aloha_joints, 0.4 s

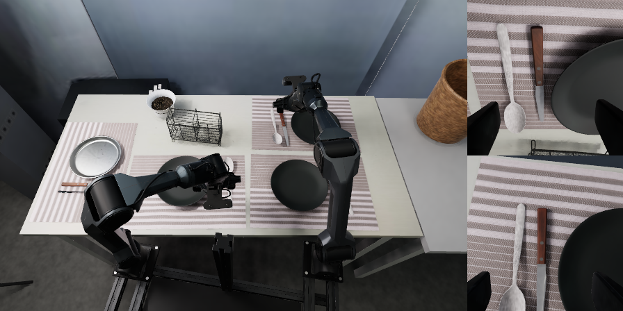R joints 16 125 -106 2 49 1, 540 -230 143, 47 4 -88, 9 -100 -1, 80. L joints -51 94 -65 15 61 110, 210 54 131, 27 7 -96, -10 99 5, 79. Camera -194 -10 958, 53 0 -85, 1 -100 0
[-0.886, 1.644, -1.136, 0.262, 1.065, 1.912, 0.79, 0.281, 2.187, -1.847, 0.039, 0.849, 0.015, 0.80]

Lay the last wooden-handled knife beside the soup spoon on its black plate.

[-0.886, 1.620, -1.155, 0.262, 1.060, 1.923, 0.80, 0.281, 2.187, -1.847, 0.039, 0.849, 0.015, 0.80]
